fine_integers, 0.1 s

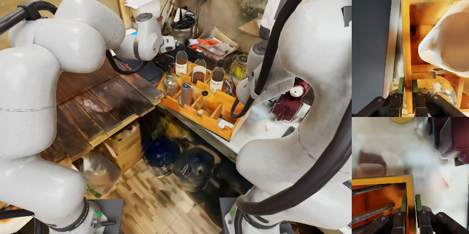R 479 -397 42, 30 -24 -92, -63 -78 0, 12. L 692 10 39, 26 -21 -94, -62 -78 0, 12. Camera -202 -32 683, 66 -1 -75, -1 -100 0
47850,-39733,4152,27918,-9862,5569,1230,69230,1002,3879,28228,-9814,4894,1208

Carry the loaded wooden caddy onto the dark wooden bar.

47703,-40017,6687,27736,-10185,5643,9,70310,9,6169,28048,-10161,4856,17
